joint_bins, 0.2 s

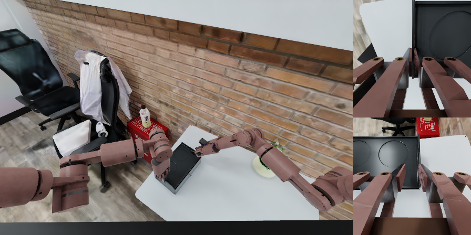R joints -68 85 76 -74 33 59 -29, 544 -109 115, 38 44 -82, 76 -65 1, 25. L joints -127 -116 143 -49 -21 81 -120, 400 63 87, -3 -2 -100, 77 -64 -1, 4. Torso joints 243. Base. Camera 58 1 839, 72 0 -69, -1 -100 0

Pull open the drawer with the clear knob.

121 127 126 117 125 130 133 97 128 128 128 128 128 128 128 0 128 128 128 128
